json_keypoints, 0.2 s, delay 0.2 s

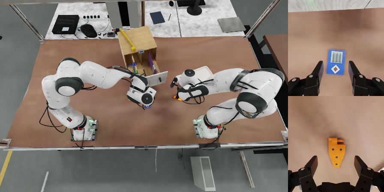R 241 -303 68, 0 0 -100, 88 -48 0, 78. L 184 -12 103, 37 0 -93, 19 -98 7, 51. Camera -274 -8 1192, 41 1 -91, -1 -100 -2
{"right": {"points": [241.8, -302.8, 188.1, 198.7, -279.1, 68.3, 284.1, -326.1, 67.9]}, "left": {"points": [139.1, -12.6, 214.3, 190.5, -46.8, 105.5, 177.2, 22.8, 100.5]}}

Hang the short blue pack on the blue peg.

{"right": {"points": [241.7, -302.7, 188.1, 198.6, -279.0, 68.2, 284.2, -326.1, 67.9]}, "left": {"points": [131.1, -22.7, 189.9, 183.8, -54.0, 80.8, 175.2, 16.4, 79.5]}}
